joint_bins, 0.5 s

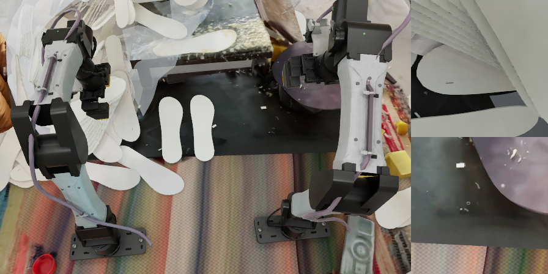R joints -12 77 98 -84 -5 -11, 276 -292 318, 46 0 -89, 1 -100 1, 94. L joints 1 106 99 -77 5 -89, 371 244 174, 11 -8 -99, 99 0 11, 93. Camera -202 -1 893, 50 -4 -86, -9 -100 -1

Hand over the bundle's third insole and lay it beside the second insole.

128 128 128 128 128 128 255 165 148 154 119 136 96 255
